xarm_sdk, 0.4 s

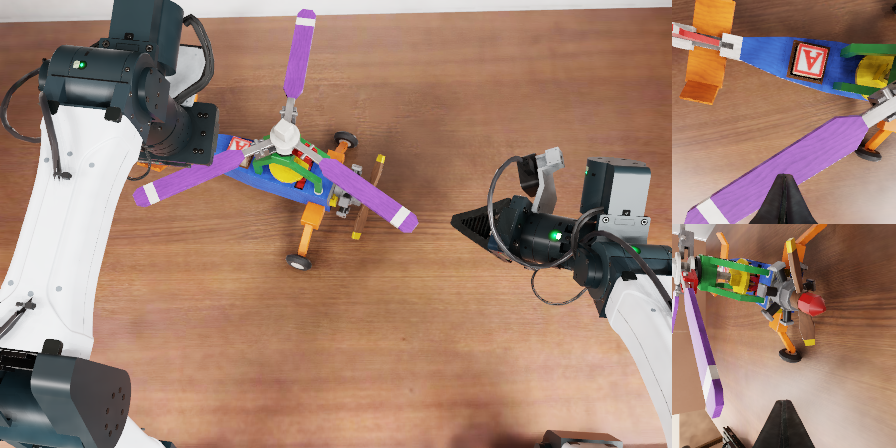R 301 -140 173, 42 76 -49, 0 -54 -84, 0. L 381 190 241, 28 -4 -96, -15 -99 0, 0. Camera 24 20 904, 36 0 -93, -3 -100 -1
right.set_servo_cartesian([301.3, -140.2, 172.9, -120.4, -13.1, -21.3])
right.set_gripper_position(0)
left.set_servo_cartesian([380.5, 189.9, 241.2, -179.8, -16.5, -8.6])
left.set_gripper_position(0)

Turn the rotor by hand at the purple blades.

right.set_servo_cartesian([301.3, -140.3, 173.0, -120.4, -13.0, -21.3])
left.set_servo_cartesian([391.8, 199.1, 224.7, -179.9, -15.5, -7.1])
